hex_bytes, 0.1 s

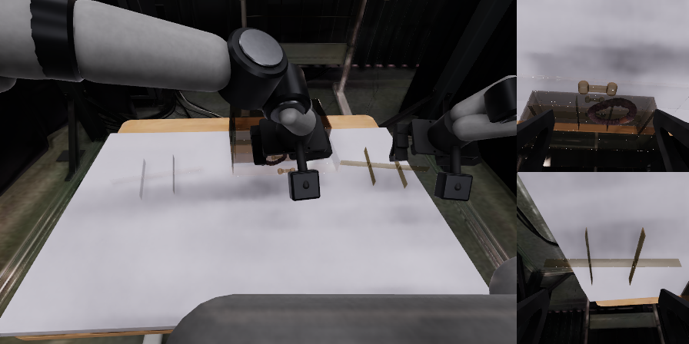R 321 350 378, 5 91 40, -99 0 11, 90. L 52 333 359, -5 93 37, -99 1 -14, 83. Base. Camera 475, 0 72 69, 100 -1 0

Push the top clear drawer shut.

8008008008008008000008537E780B81876F849124800800800
